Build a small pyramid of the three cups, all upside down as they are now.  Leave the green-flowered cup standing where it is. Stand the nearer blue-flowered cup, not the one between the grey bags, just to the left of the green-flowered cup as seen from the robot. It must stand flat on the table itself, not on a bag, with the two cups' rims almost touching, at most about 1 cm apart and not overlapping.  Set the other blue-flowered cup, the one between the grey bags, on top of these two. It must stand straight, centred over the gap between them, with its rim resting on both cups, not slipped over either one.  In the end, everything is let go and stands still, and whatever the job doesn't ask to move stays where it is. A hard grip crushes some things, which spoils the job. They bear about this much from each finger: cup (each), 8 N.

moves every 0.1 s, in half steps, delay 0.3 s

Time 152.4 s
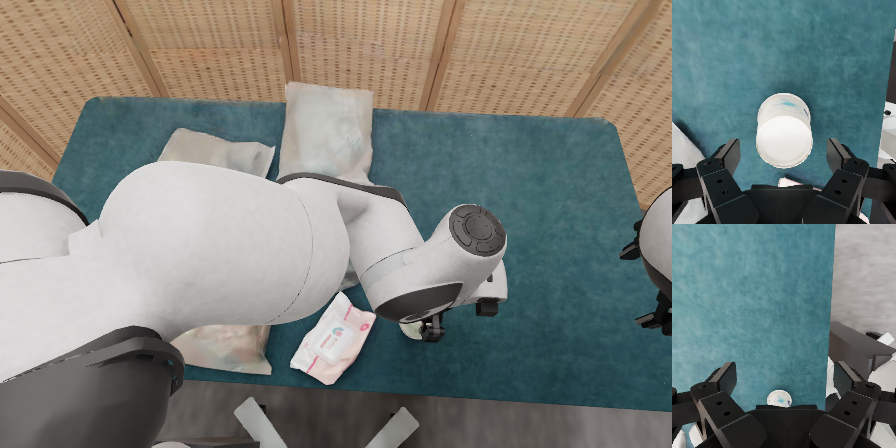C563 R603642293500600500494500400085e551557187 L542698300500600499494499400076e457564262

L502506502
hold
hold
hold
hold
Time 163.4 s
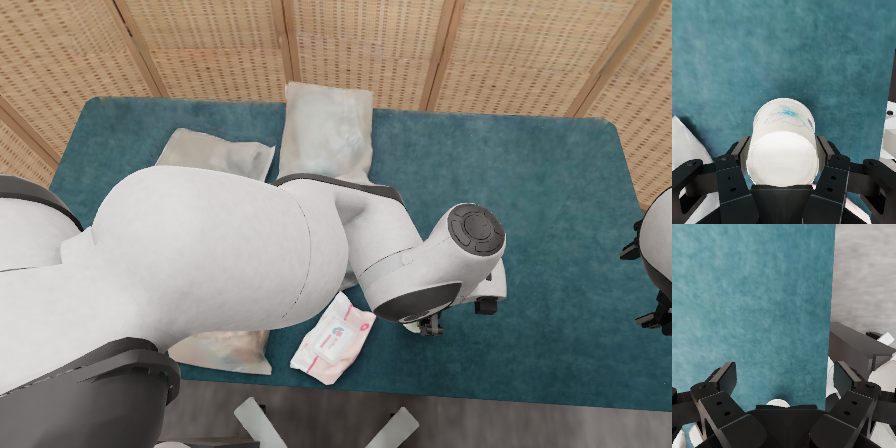C563 R603642293500600500494500400085e551557187 L540692302500600501494501400056e453561256

L375462519
L373476521
L371494522
L372498526
L374500525
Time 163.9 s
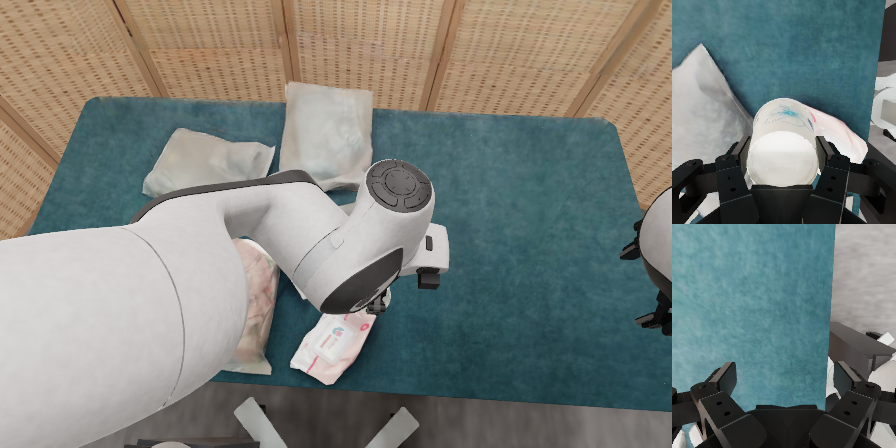C563 R603642293500600500494500400085e551557187 L511678307500600501494501400056e442552236

L374500525
L372500526
L372500526
L372500526
L372498526
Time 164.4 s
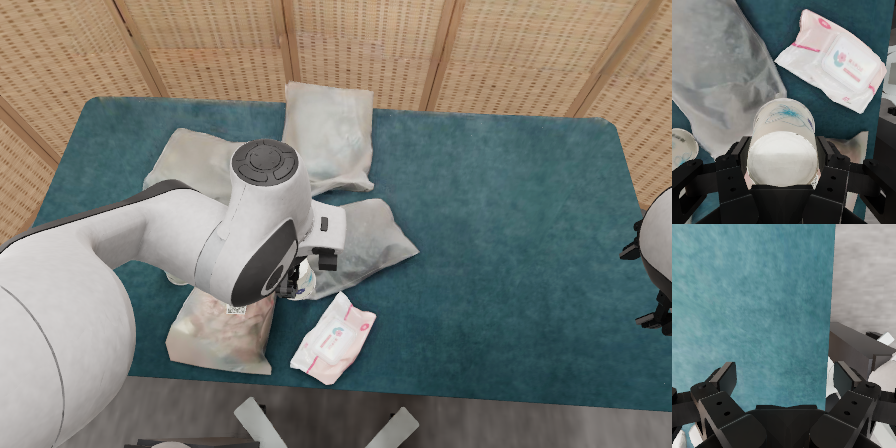C563 R603642293500600500494500400085e551557187 L476678314500600500495500400056e435551224

L370498526
L370500526
L370500528
L370500528
L370502530
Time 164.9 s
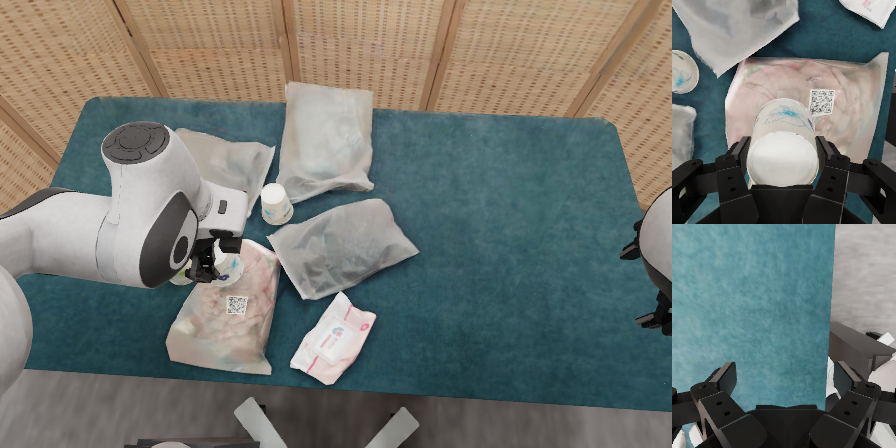C563 R603642293500600500494500400085e551557187 L441678320500600501495501400056e431551222

L372502530
L388512528
L402522525
L433550519
L453570514
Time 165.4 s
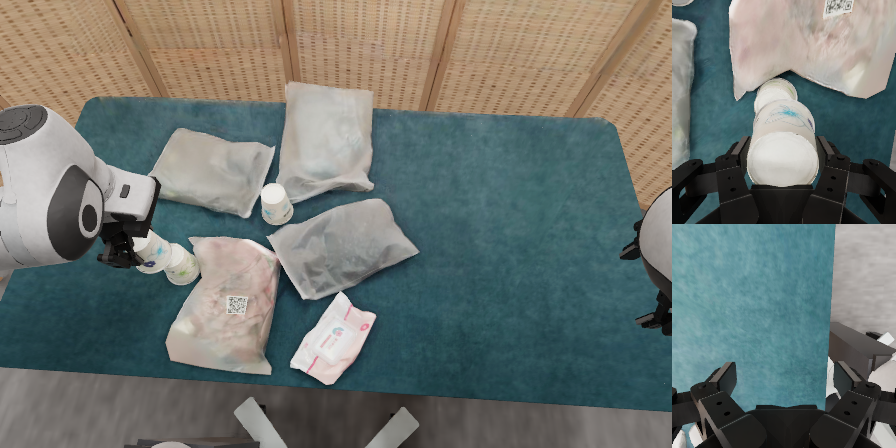C563 R603642293500600500494500400085e551557187 L408678326501600501495501400056e427551230

L482576507
L496568506
L502542504
L502528504
L500512504
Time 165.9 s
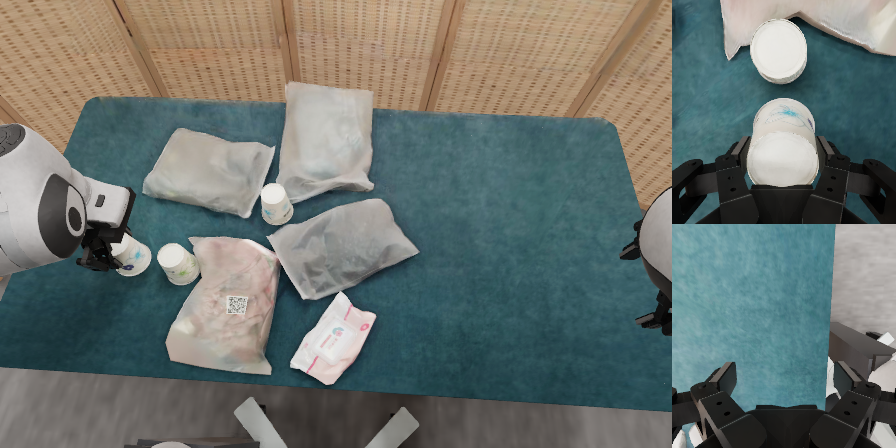C563 R603642293500600500494500400085e551557187 L398694328500600500494500400056e423552245

L500506504
L500502504
hold
hold
hold
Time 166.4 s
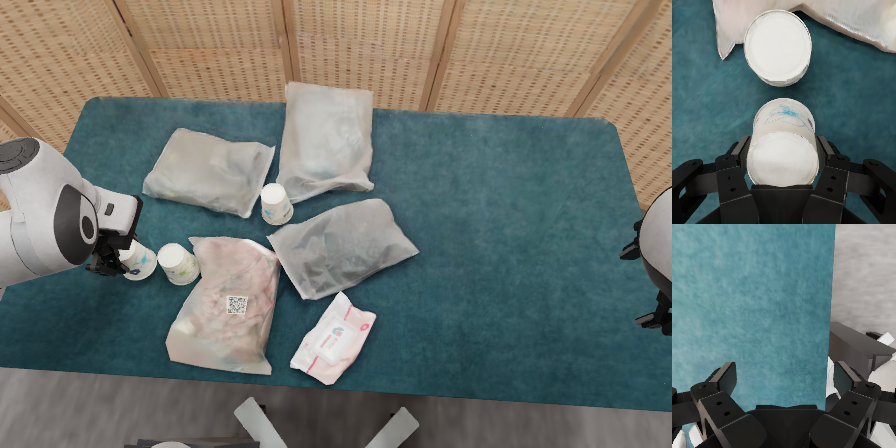C563 R603642293500600500494500400085e551557187 L398698328500600501494501400056e422554250

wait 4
L504510502
L508520503
L508526503
L506524504
L502516502
L502514502
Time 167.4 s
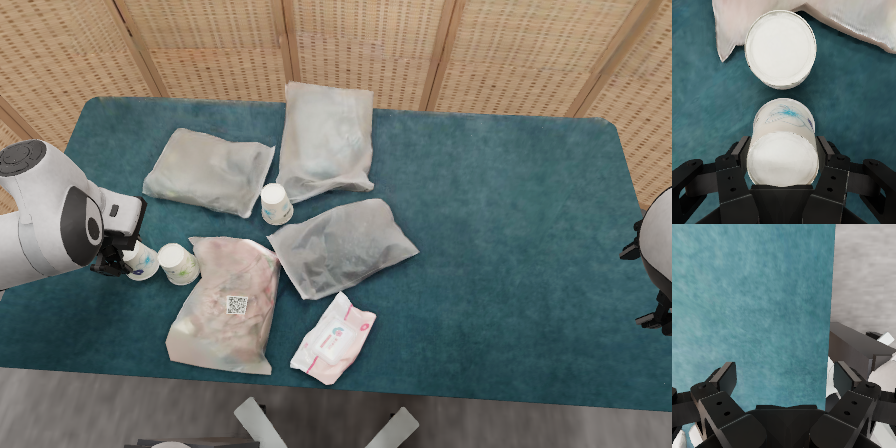C563 R603642293500600500494500400085e551557187 L399701329500600501494501400056e422555252

L502510502
L500508502
hold
hold
hold
